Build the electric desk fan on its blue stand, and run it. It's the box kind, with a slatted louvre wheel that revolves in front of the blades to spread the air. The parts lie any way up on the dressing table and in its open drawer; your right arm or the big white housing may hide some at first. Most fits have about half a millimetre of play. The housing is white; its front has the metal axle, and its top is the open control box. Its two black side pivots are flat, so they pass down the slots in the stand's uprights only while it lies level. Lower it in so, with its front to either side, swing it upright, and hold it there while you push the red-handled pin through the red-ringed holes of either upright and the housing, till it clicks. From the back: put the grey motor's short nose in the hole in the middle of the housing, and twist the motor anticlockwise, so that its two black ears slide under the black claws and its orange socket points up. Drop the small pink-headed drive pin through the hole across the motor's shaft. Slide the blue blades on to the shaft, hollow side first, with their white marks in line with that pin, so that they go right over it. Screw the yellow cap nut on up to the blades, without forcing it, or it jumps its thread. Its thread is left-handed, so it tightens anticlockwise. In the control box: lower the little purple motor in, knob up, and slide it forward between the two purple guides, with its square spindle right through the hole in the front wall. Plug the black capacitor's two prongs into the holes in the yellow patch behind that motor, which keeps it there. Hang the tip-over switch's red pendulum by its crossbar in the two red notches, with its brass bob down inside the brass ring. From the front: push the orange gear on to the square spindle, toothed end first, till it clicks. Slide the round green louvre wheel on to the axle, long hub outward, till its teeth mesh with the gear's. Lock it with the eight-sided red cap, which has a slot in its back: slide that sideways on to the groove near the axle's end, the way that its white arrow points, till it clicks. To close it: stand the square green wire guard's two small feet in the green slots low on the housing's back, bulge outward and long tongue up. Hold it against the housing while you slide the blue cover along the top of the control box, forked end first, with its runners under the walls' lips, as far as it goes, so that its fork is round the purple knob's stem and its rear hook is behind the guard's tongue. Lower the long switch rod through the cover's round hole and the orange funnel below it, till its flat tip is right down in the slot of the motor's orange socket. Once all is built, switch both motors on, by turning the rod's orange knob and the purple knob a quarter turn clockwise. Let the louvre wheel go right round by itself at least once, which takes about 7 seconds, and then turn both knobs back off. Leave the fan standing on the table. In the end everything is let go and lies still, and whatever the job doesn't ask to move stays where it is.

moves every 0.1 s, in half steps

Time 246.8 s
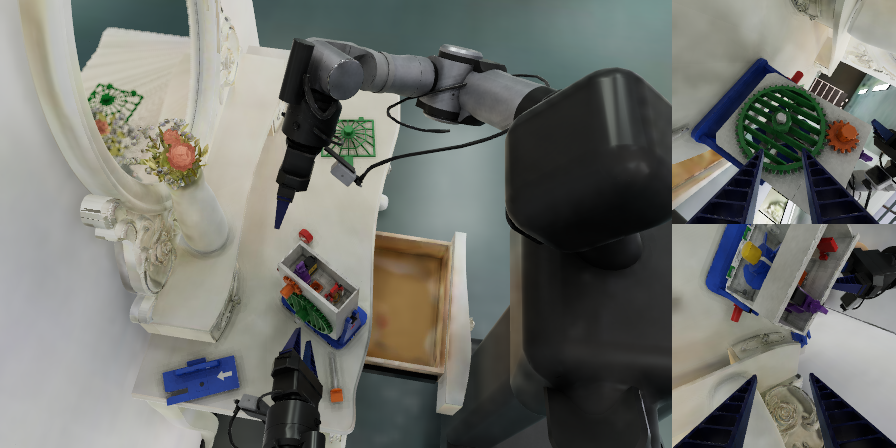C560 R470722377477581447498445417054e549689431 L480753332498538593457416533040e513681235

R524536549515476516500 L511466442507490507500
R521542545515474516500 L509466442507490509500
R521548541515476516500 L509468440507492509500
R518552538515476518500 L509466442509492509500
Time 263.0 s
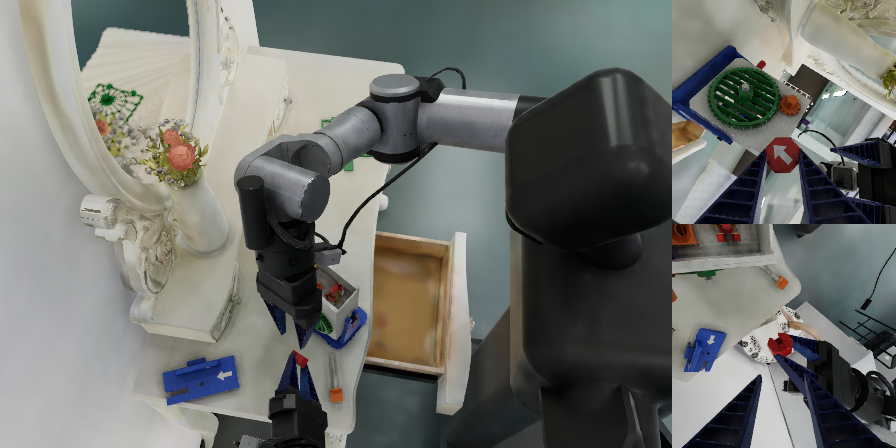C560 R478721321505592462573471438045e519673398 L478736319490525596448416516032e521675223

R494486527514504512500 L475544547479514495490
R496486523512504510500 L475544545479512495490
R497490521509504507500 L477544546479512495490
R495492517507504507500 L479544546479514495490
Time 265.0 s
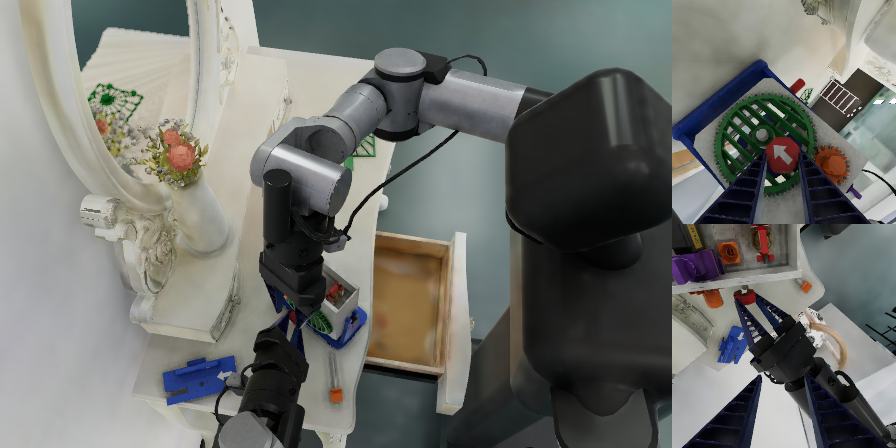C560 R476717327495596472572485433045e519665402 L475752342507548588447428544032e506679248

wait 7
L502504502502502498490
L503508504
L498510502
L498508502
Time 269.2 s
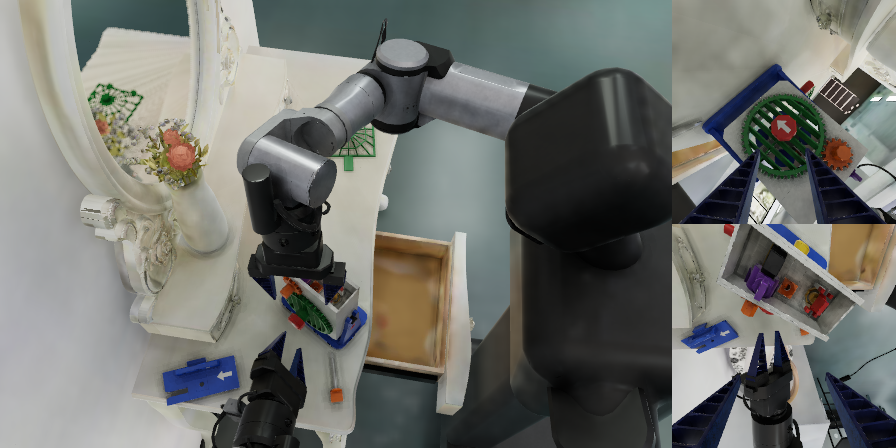C560 R481720338503599484600496492087e519662403 L474754331509546589445428543047e509681244

R507506519507466503500 L499488482
R507504519507466503500 L500490486
R509504517507466503500 L498492488
R509504517507466503500 L499494492
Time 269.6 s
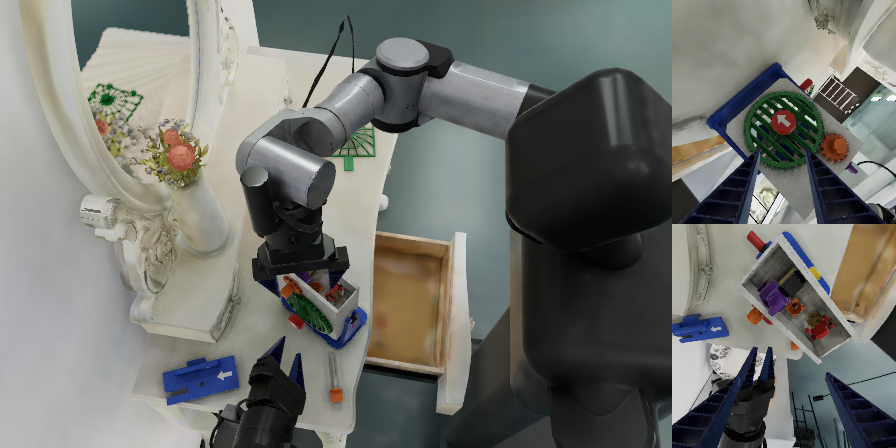C560 R482720342504599489599498515087e519661403 L474753329509546589445428543047e509680242

R509506517505466503500e501478504 L499496494
R507506517505466503500e503474506 L499498496
R505506521507466503500
R509506517507466503500
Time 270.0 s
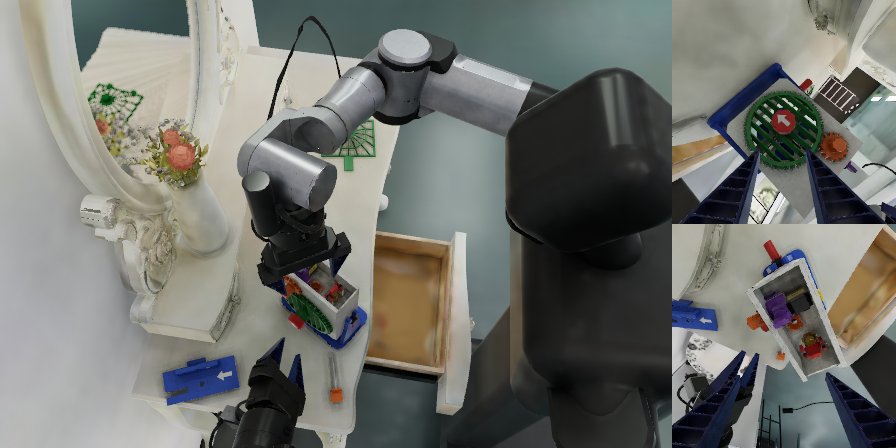C560 R484722346503600495590499543087e519657404 L474753328509546589445428543047e509680242

R509506519507466503500
R507504519507466503500
R507506519507466503500e503482506
R507506517507464503500e503478506
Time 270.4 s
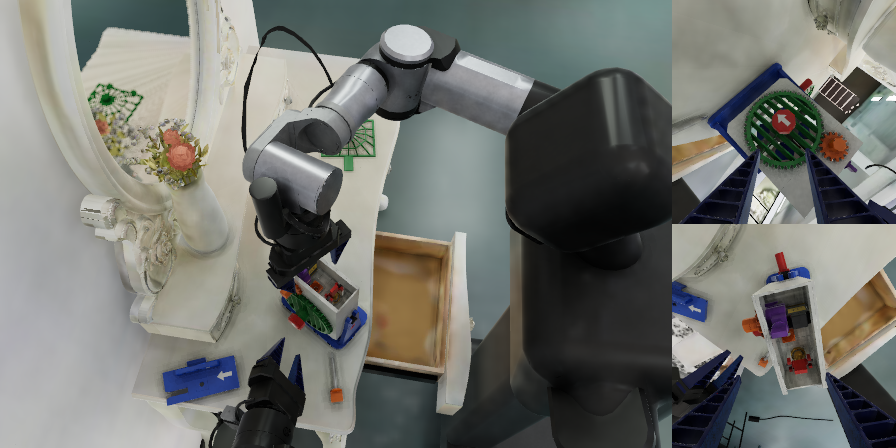C560 R486723350502600500576498565087e520656404 L474753328509546588446428543047e509680242

R507506517507466503500
R505504507502482502500
R503508506500492502500
R503512506
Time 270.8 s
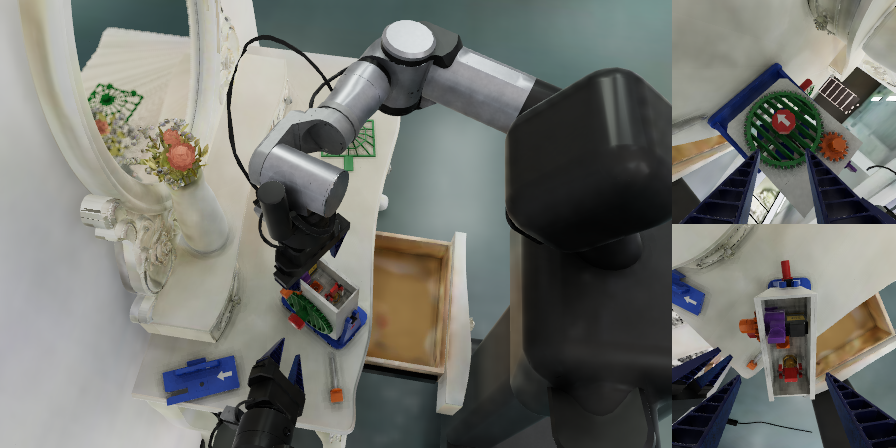C560 R486724352500600503567498574087e520654405 L474752328509546588446428543047e509680242

R503514506500496500500e503488506
R503512506500496500500e503486504
R501510508502496500500
R503512504500494500500
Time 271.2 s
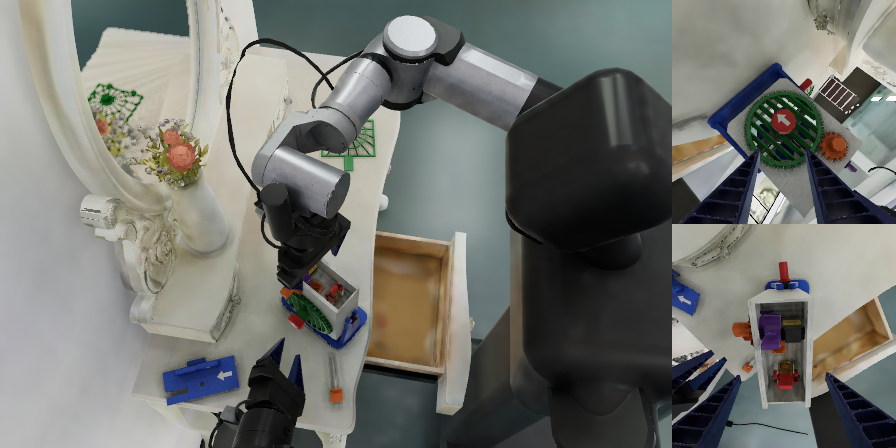C560 R487726353499600503565498576087e521653406 L474752328509546588446428543047e509680242

R502508502
R502504502
hold
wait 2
R500518500
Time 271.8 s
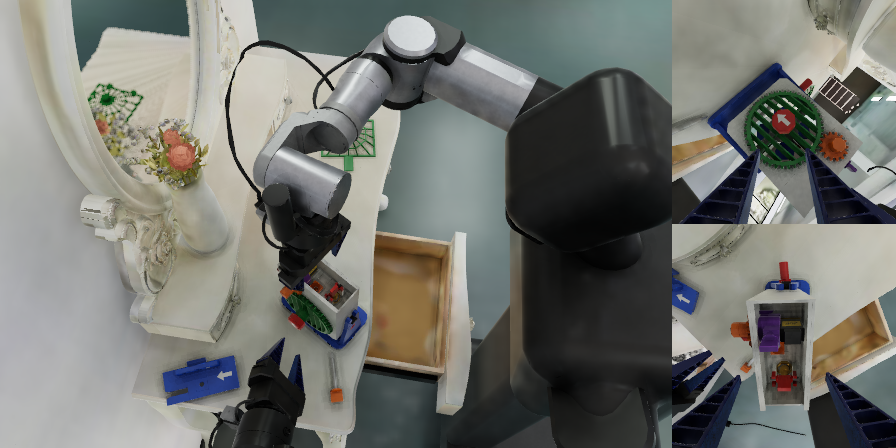C560 R487728354499600503564498577087e521654407 L474752328509546588446428543047e509680242

R500534500
R504538499
R504530499
R502524500
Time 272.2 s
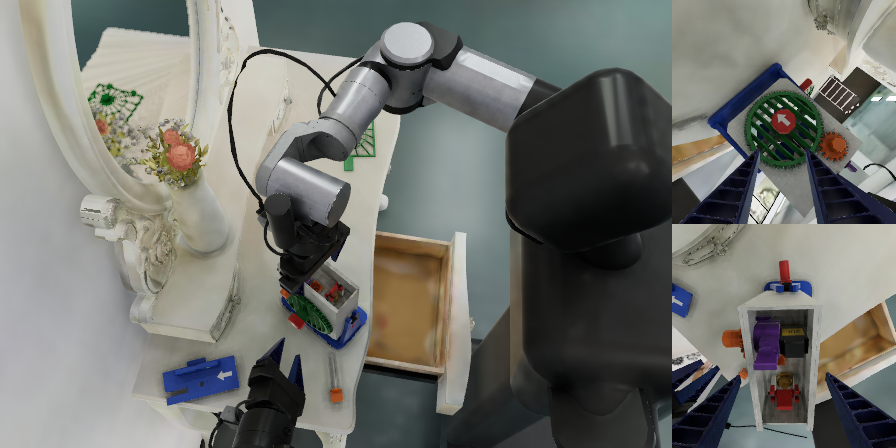C560 R487734354499600503564498577087e521657407 L474752328509546588446428543047e509680242

R502516500
R502512498
R502512498
R502514500
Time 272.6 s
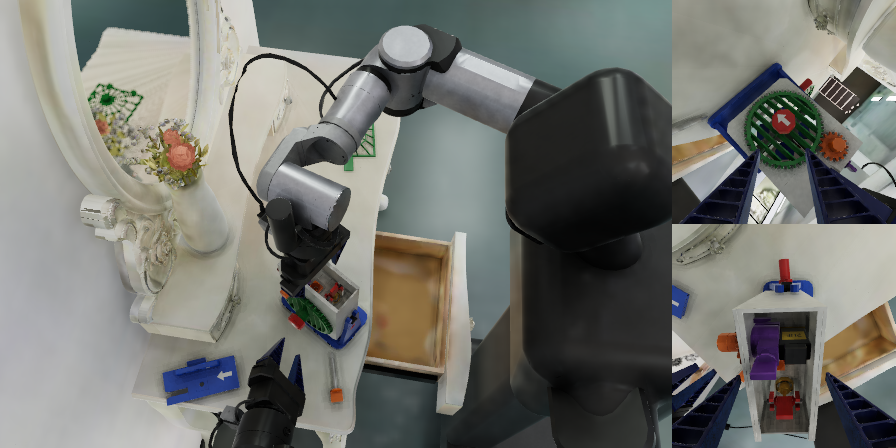C560 R487737354499600503564498577087e521658407 L474752328509546588446428543047e509680242

R502514500
R502514498
R502514498
R500510500
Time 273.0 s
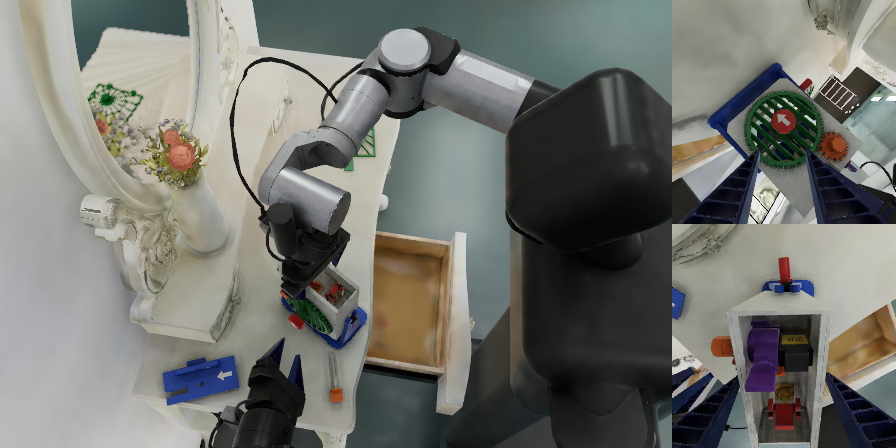C560 R487739354499600503564498577087e521659407 L474752328509546588446428543047e509680242

R500504500
hold
hold
hold
R500500500500502498460
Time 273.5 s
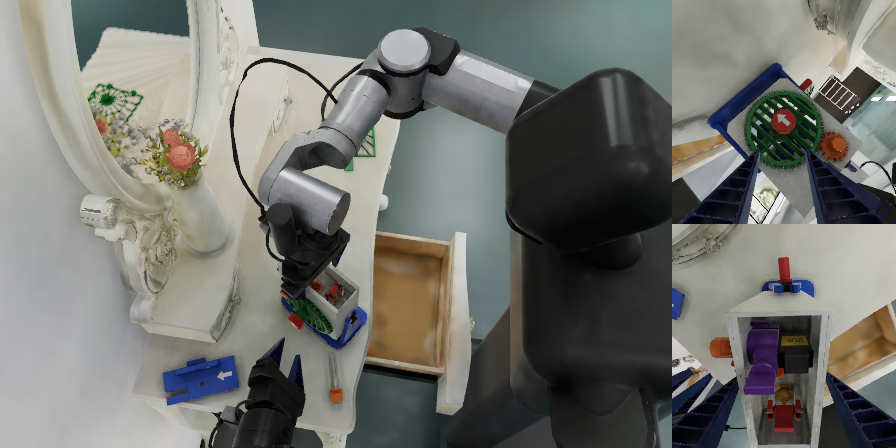C560 R487739354499600503564498577087e521660407 L474752328509546588446428543047e509680242

R500500500502502498460
R502500500502500500460
R502500500500500500460
R502500500500500500460
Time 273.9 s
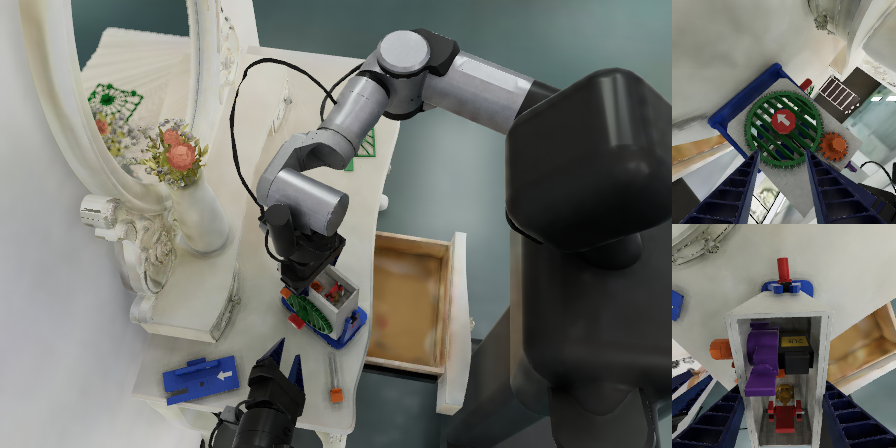C560 R487739354500600503565498576065e520660407 L474752328509546588446428543047e509680242

R502500500500500500460
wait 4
R500480500
R500462500
R491456518500510502490
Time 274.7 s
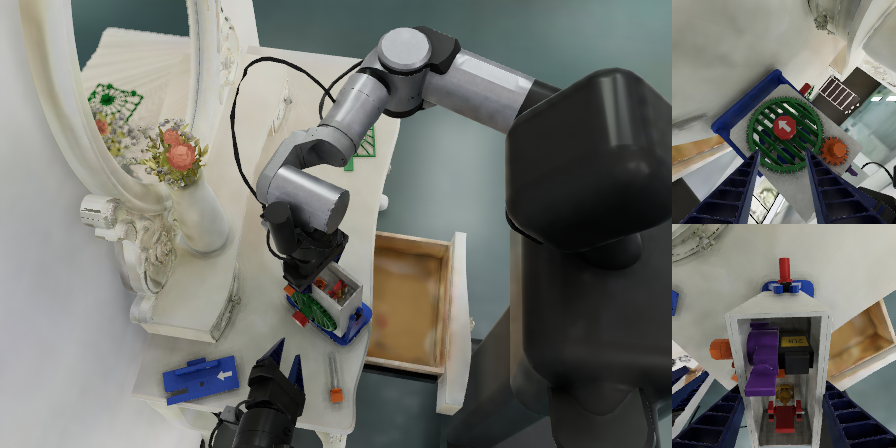C560 R488737355502600504566496575065e521658407 L474752328509546588446428543047e509680242

R474458530497520505490
R471472537497528505490
R477484534499534504490
R485490519498522502490
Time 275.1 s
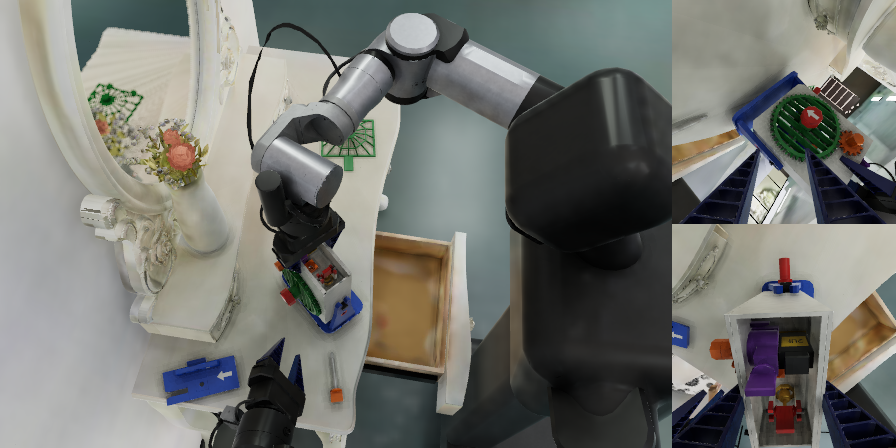C560 R485733363501600503579497561065e523656412 L474752328509546588446428543047e509680242

R484490515498518502490
R484490517497522505490
R483490521497522505490
R488490512498514502490
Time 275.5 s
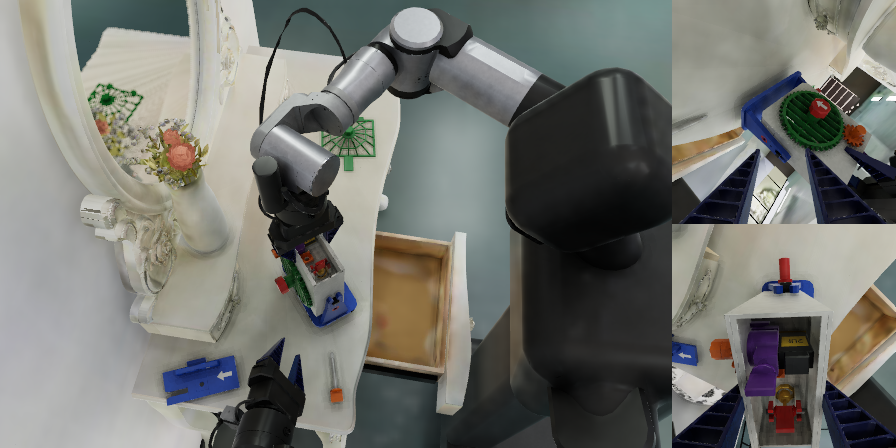C560 R483734367500600503587498549065e525656415 L474752328509546588446428543047e509680242

R489490506498512502490
R487492506499512504490
R487494508499512504490
R487494508498514502490
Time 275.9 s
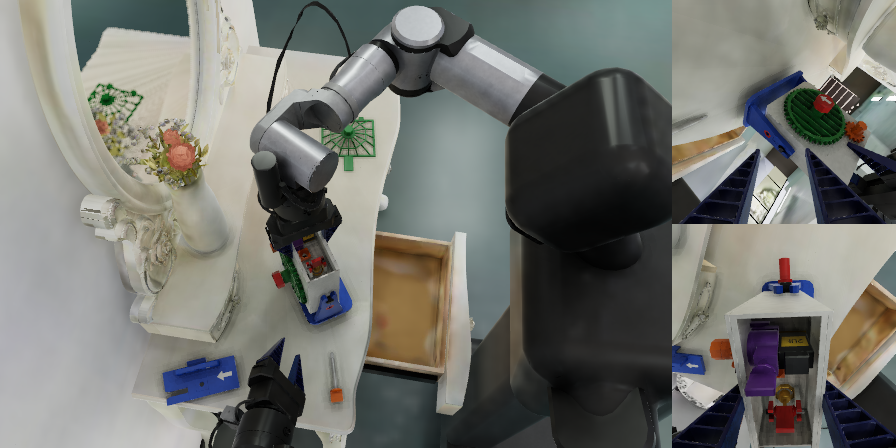C560 R482734369500600503591499541065e525656416 L474752328509546588446428543047e509680242

R489494510498514502490
R489494510498512502490
R490492504498506502490
R492492499
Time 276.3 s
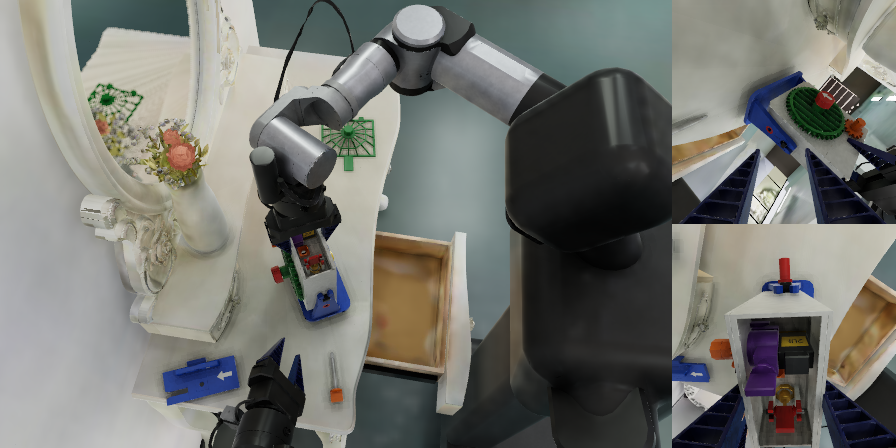C560 R481735370500600502594499535065e526656417 L474752328509546588446428543047e509680242

R491490497
R491490497
R491490497
R493490497
R493490497
R493490497
R493490497
R493490497
R493490497
R493490497
R495492497
R496496499
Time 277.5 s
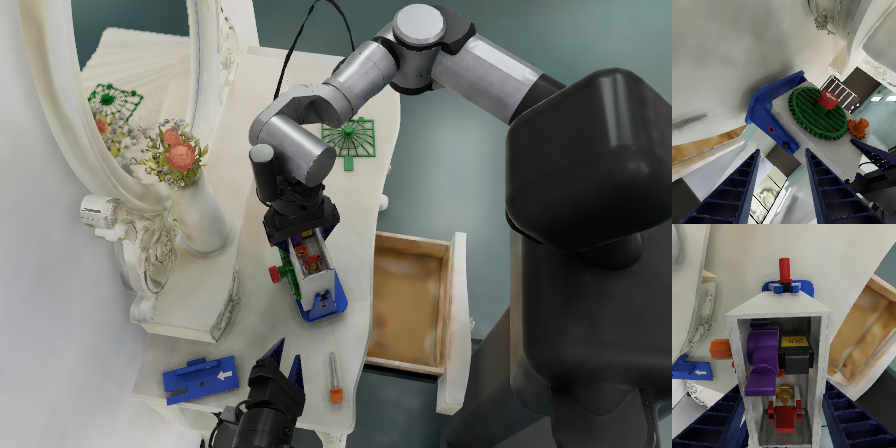C560 R481734370500600502594500535065e526656417 L474752328509546588446428543047e509680242

hold
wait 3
R500506500
R500514500
R502512500
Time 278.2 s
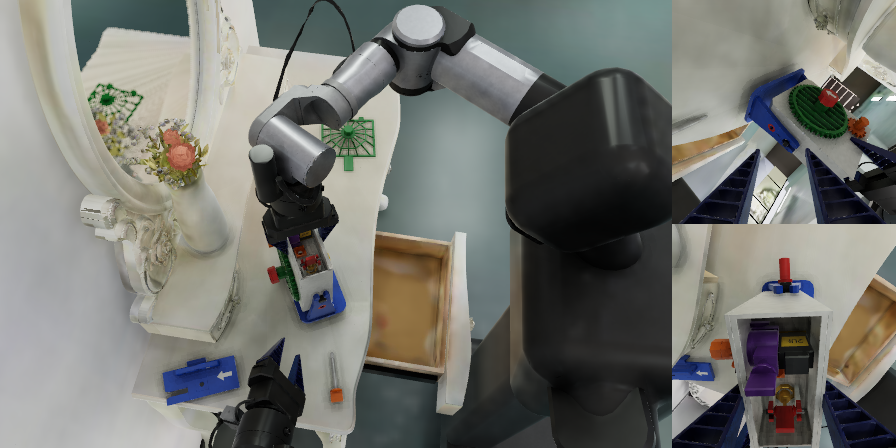C560 R480735370499600502594500535065e526657417 L474752328509546588446428543047e509680242

R504514501
R502516502
R502516502
R502516502
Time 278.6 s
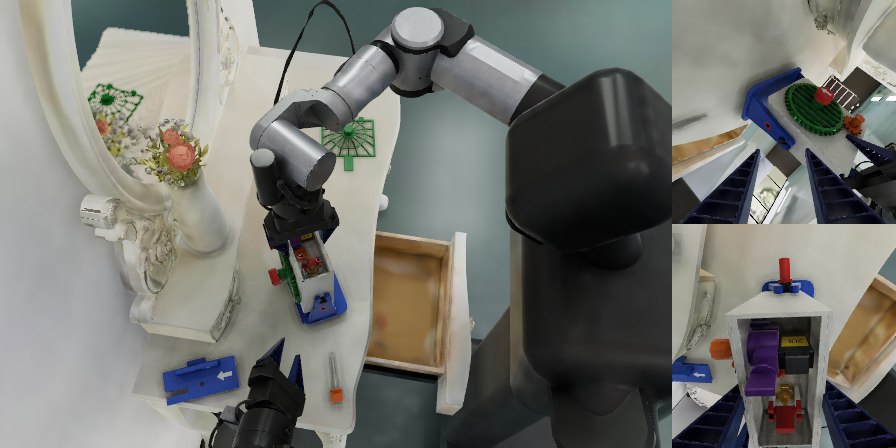C560 R480736370499600502594500535065e526658417 L474752328509546588446428543047e509680242

R502516502
R502516502
R502510502
R502506502
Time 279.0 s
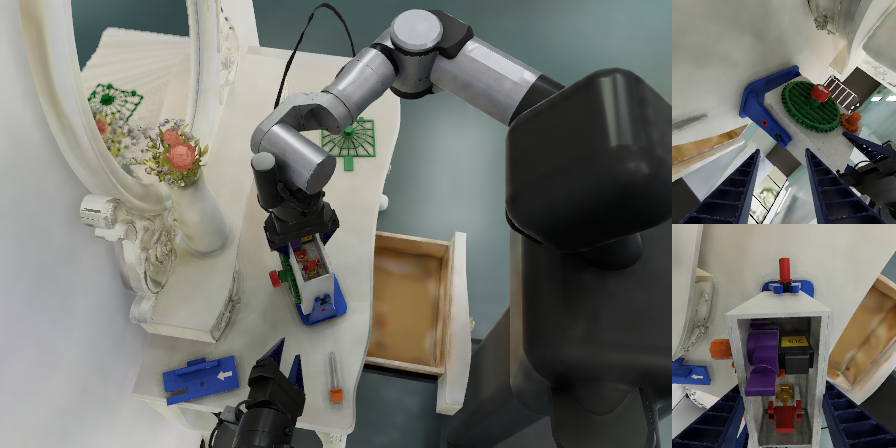C560 R480739370499600502594500535065e526659417 L474752328509546588446428543047e509680242

R502504502
R502504502
R502504502
R502504502
R500504502
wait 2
R500502502500500500516 L491506497498492512485
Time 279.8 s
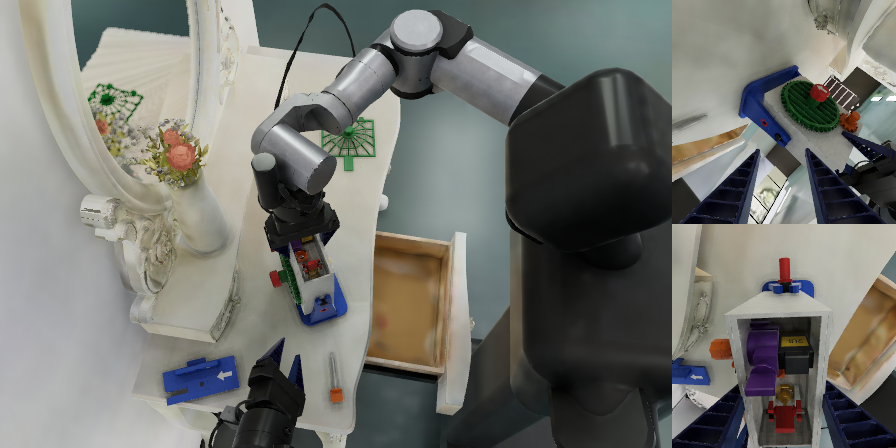C560 R480739370499600502594500535065e526659417 L474752328509546588446428543047e509680242

R500502502500500500516 L483510495494484527485
R502482502500500500513 L487514496492482528492
R504466501 L490514502494482525500
R501450508 L490516502490482524500
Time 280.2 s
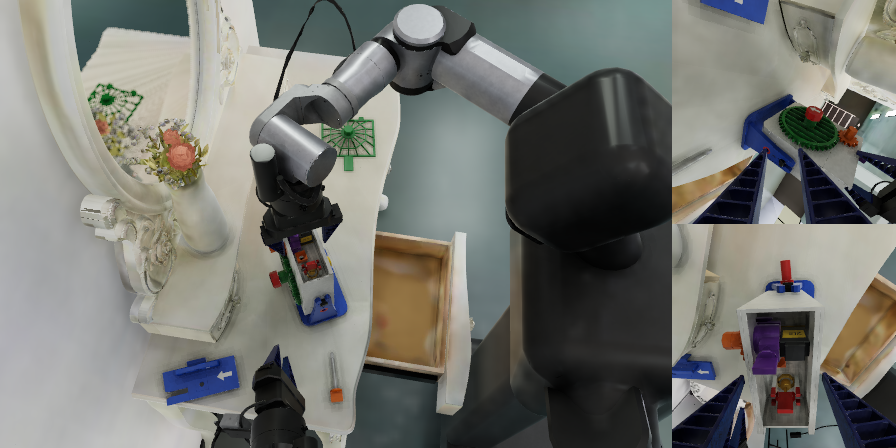C560 R480733370498600501594501535080e526656417 L468756326485551584458419541033e514678233

R499446516 L492518499487482522500
R491452534504496499500 L494516501485484521500
R487460545504494499500 L494520499483486519500
R484466553504496499500 L492516503483488519500
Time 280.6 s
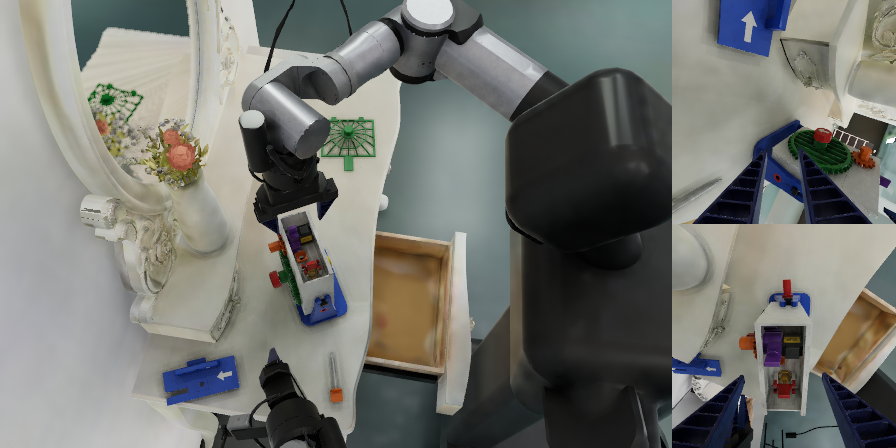C560 R477722377498600503592501538080e528651418 L466760326466557575466419547033e516678229

R483468555504496501500 L492514501482486517500
R485472557504496501500 L494510503480488517500
R485474557504496499500 L495510505480492515500
R487478561504496499500 L493506505480494513500
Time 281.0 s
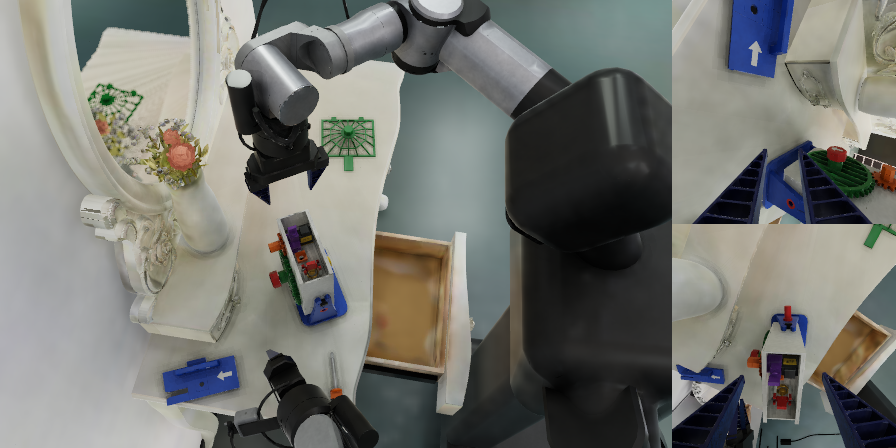C560 R473715389496600505591502542080e530648420 L463763325452563562471422556033e515678231

R492480562502496500500 L490502504478494514500
R499484567504496499500 L489496506478496512500
R501488567504494499500 L487494506477498508500
R505492568504494499500 L482488503477500506500
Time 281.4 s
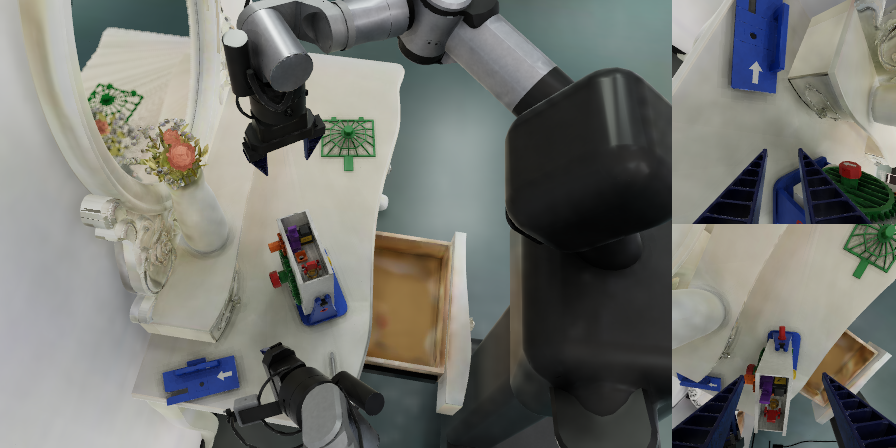C560 R472711400495600507589502546080e532646423 L460763325446568550474430566033e510674237

R507494570504496501500e524486523 L482486503479500505500e479474532
R513500571504496499500e526486524 L480486503479502505500e483478531
R515502570504496499500 L481486505478502501500
R517504568504496499500 L474488502478500501500
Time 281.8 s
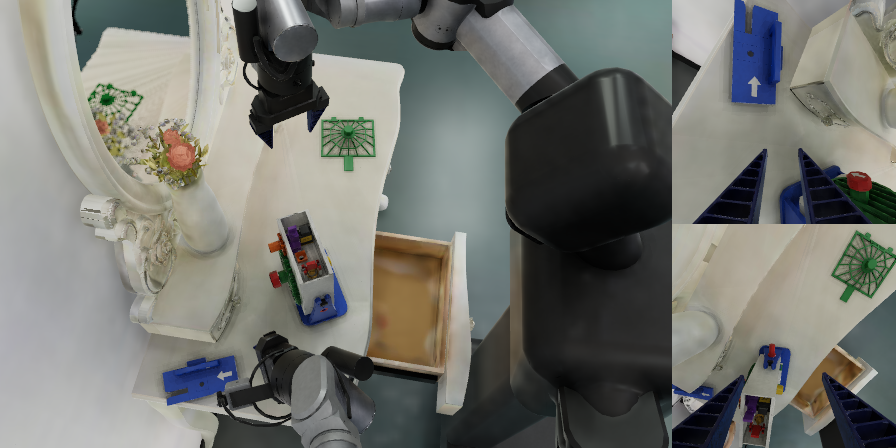C560 R473708416492599509586503550080e539643429 L456760326445575538476443578033e505667246

R519508568504496499500 L474490500480500501500e487484534
R521510568504494499500 L475494498480502501500e491494530
R523512569504494499500 L474494502482500501500
R525516567504496499500 L476498504482500501500
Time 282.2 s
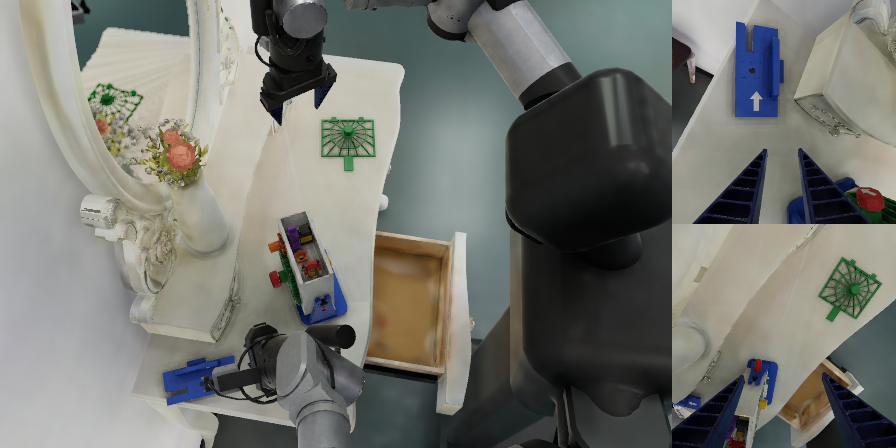C560 R477708430490599511584503554080e545643434 L452759326445579527477455586033e502664253

R525518567504496497500 L476500500482500499500
R527526565504494497500 L477502498484498499500e494510527
R528532562504496499500 L475502498484498501500e498518523
R534540559504496499500 L482510501488498498500
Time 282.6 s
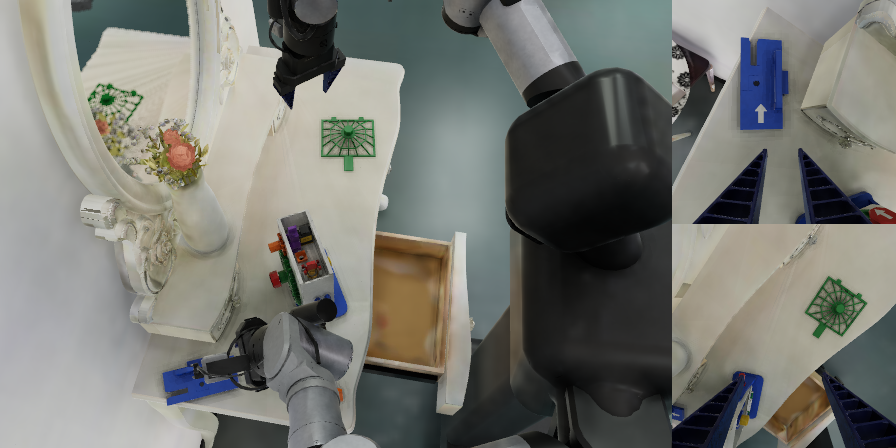C560 R481712443488598513582503557080e551644438 L448760325446583517476466591033e501664260

R533544553504494499500 L480508501488500500500
R536550549504494497500 L479506497486498500500
R536554545504494497500 L482508499486498500500
R537560539504494497500 L484508501490500502500e501520518
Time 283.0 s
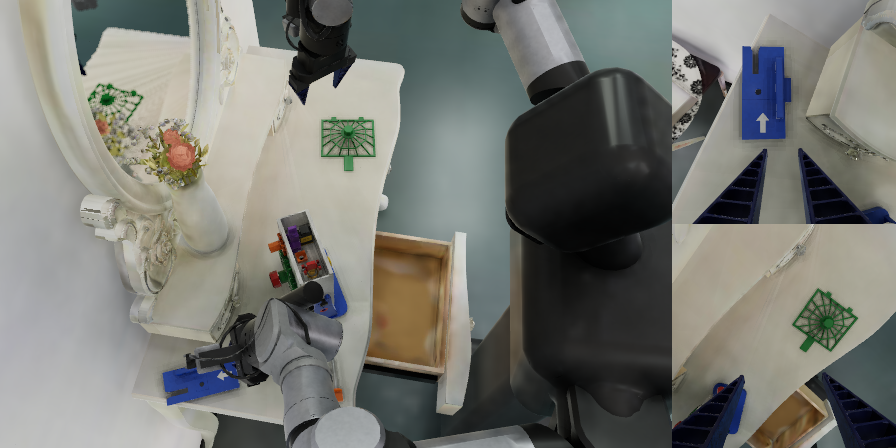C560 R486721453485598514579503561080e558645442 L444761326446584509476475594033e500665267

R538562534504494497500 L486510498492500501500e502522510
R537566531504494497500 L489514498
R537566529504494497500 L492512499
R538568524504494497500 L492512499498498498500
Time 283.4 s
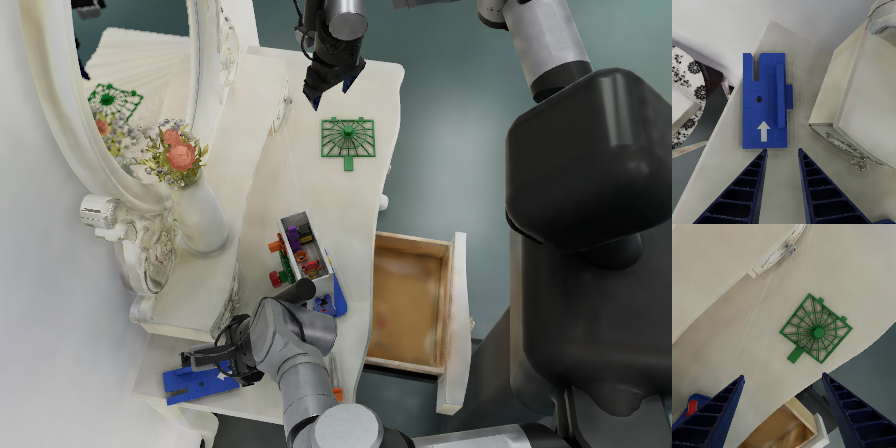C560 R491732459483597516576502565080e563647444 L442763325446584506476477594033e500668268

R538568524504494497500 L494514501
R540568524504494497500 L494512499
R541566526504494497500 L496512499498500500500
R541568526504494497500 L496510501
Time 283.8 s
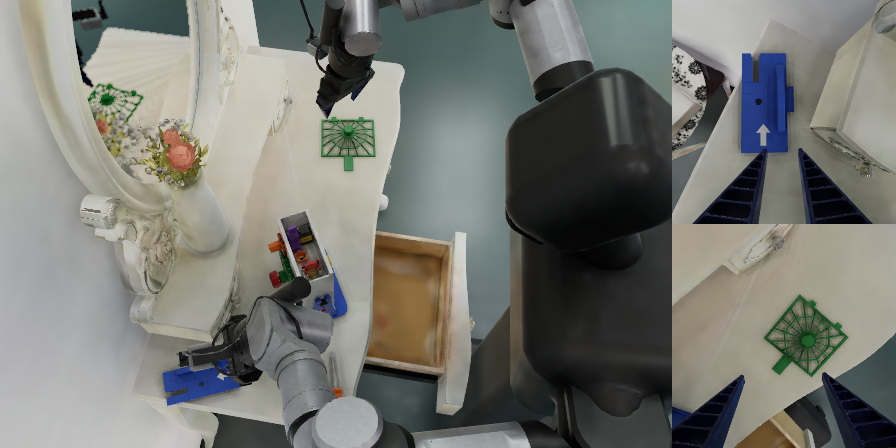C560 R497744464481597518573501568080e566649446 L441765326446584505476478595033e500670270

R539566526504494497500 L498508500
R529544516 L498506498
R526538512 L500504500
R523542515502498498500 L500504500
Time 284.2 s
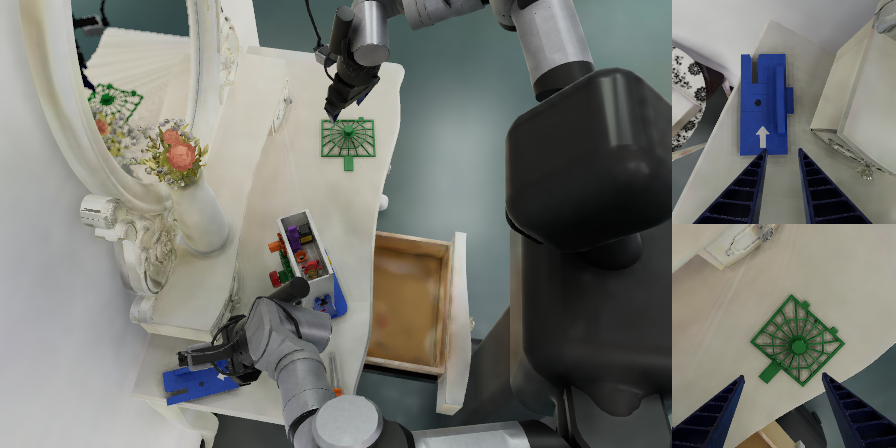C560 R500752467480596519571501570080e568651446 L440766326446584505476479595033e501670271

R529544516502496498500 L500506500
R522530511 L500506500
R519528507 L502504498
R515528508
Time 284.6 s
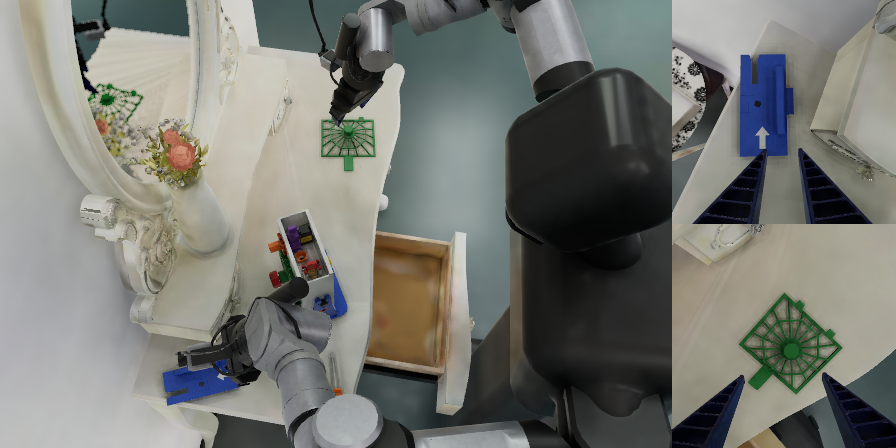C560 R502757469479596519570501571080e568653446 L440766326446584505476479595033e501671271

R515528506 Le502512498
R513522506 Le502512500
R513520504
R515522504501498496500
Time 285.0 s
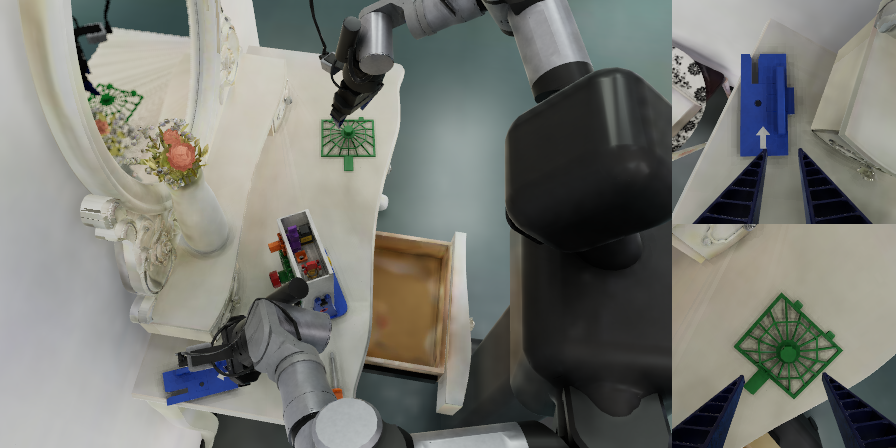C560 R503760471479596520570500571080e567654446 L440766326446584505476479595033e501672270

R514522502e504518501
R513522504e504518501 L500502500498500500500
R511516502
R512510500
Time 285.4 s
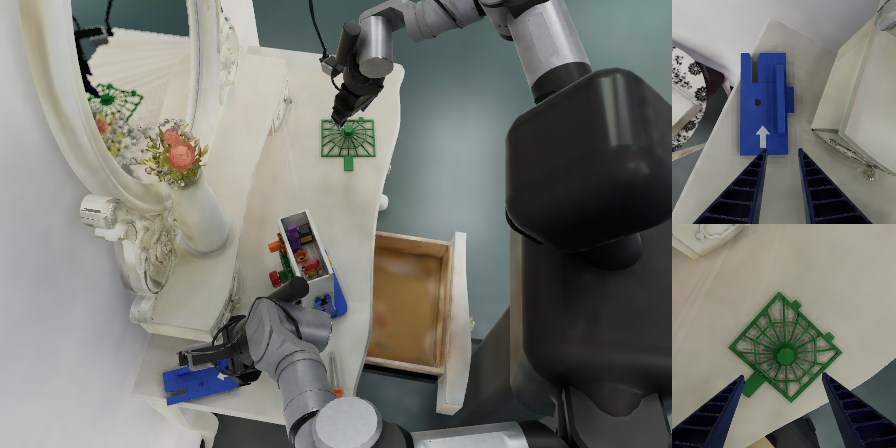C560 R503762471480596520570500572080e567657447 L440766326446584505476479595033e501672271

R510508498
R510508498
R510508500
R510508498
R510508498
R510508498
R512508498
R512508498
R510508500
R508506501
R508506501
R508506501
R506506501
R506506501
R506504501
R506504501
R506504499
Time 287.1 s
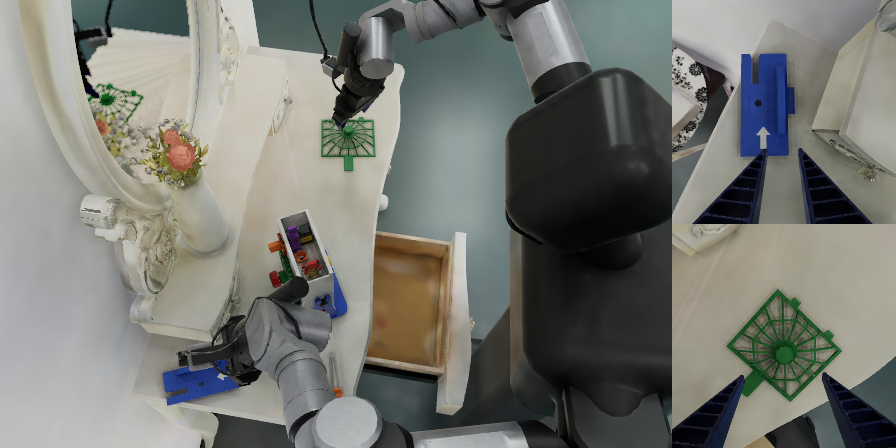C560 R504763471481596520570499572080e567657447 L440766326446584505476479595033e501672271

R504502499
R504502501
R504502501
R504502501
R504502499
R504502499
R504502501
R504502501500500500465 L492514499
R504502501500500500465 L484528501498500498500
R502520502500500500479 L482534499
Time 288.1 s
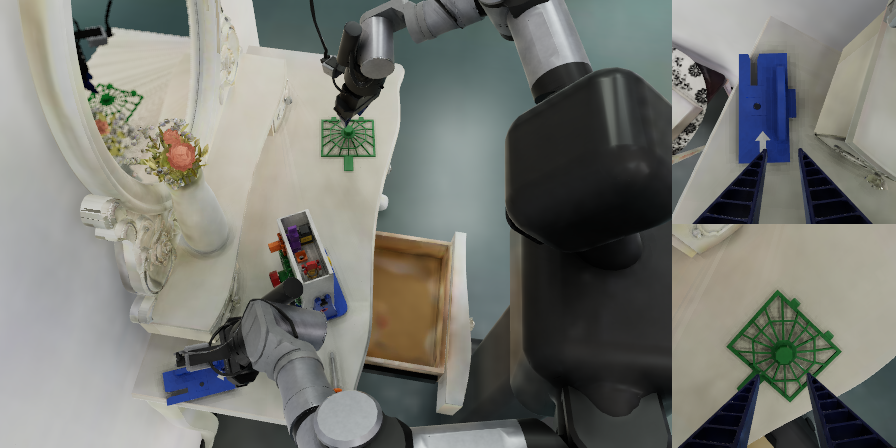C560 R503763471480596520570500572047e567657447 L438770326446584504476481595033e501674273

R501538504 L478532500
R505528503 L487520496
R503522506 L489516498
R499526506 L488520502
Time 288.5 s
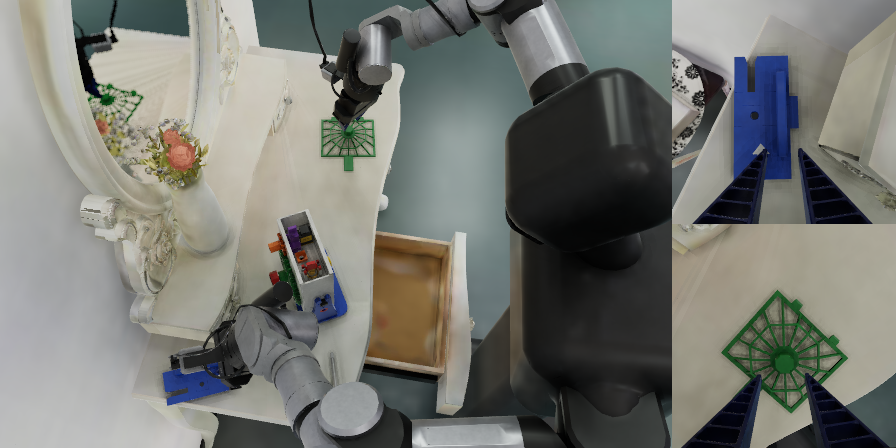C560 R503769472480596520569500572045e566660446 L435774326446584504476481595033e502678277

R501528504 L488520502
R505518503 L494512501
R503514504 L498504500
R503516504
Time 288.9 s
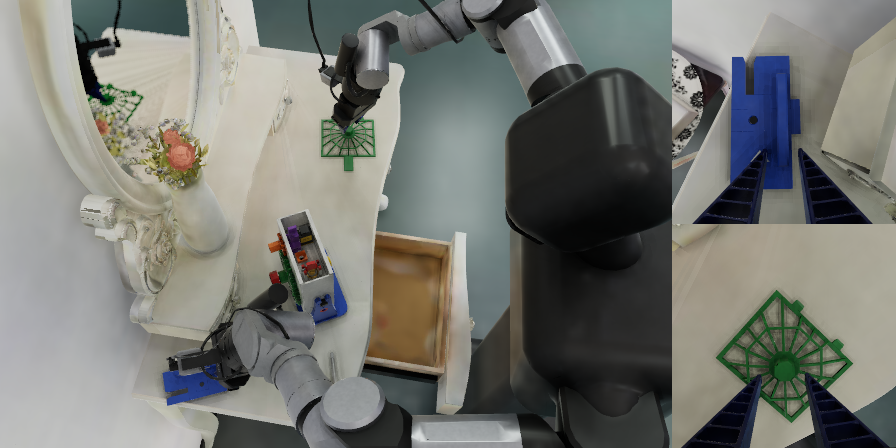C560 R502772473480596520570500572045e564663446 L433777325446584503476481595033e503680279

R503516504
R503516504
R502516502
R502516502
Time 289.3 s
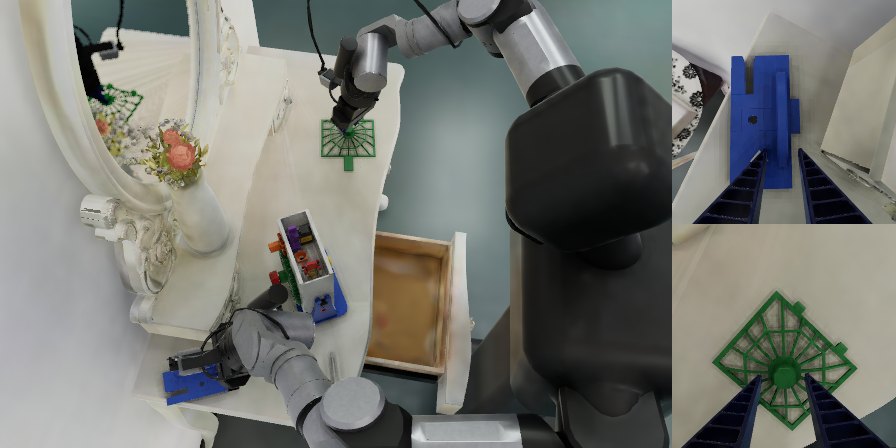C560 R502774473480596520570500572045e563665445 L433777326446584503476481595033e503680278

R504512501
R504506501
R504504501
R504504499
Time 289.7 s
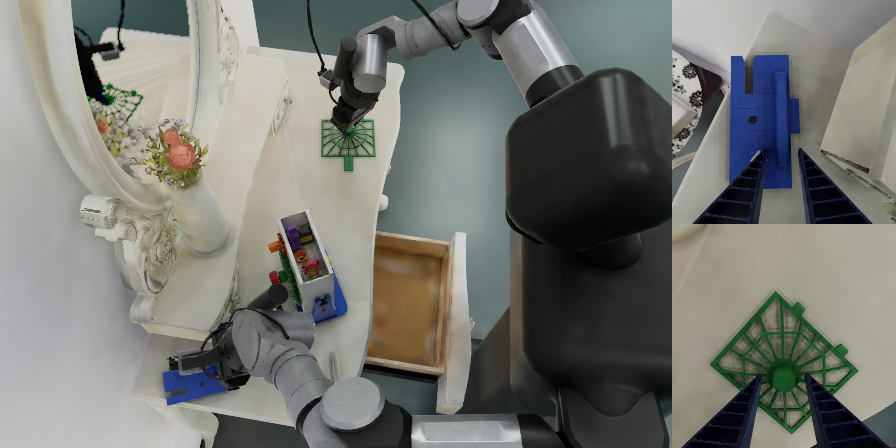C560 R502775473480596520570500572045e562666445 L434777326446584504476481595033e503680278

R504504499
R504504499
R504504499
R506504499
R506504499
R504502499
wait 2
R502502500500500498460 L500500500500498500467
